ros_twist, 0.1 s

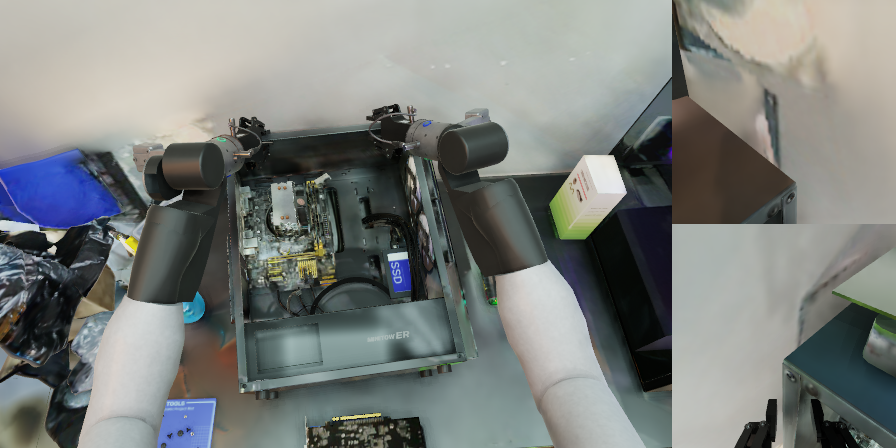R 703 -74 245, 69 43 -58, -63 -4 -78, 27. L 687 123 250, 73 -32 -61, 65 4 76, 12. Camera 138 32 878, 50 -3 -86, -6 -100 0

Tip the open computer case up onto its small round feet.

right_twist: {linear: {x: 0.016, y: 0.001, z: -0.007}, angular: {x: 0.00, y: 0.00, z: 0.00}}
right_gripper: {position: 0.026}
left_twist: {linear: {x: 0.000, y: 0.000, z: 0.000}, angular: {x: 0.00, y: 0.00, z: 0.00}}
left_gripper: {position: 0.000}
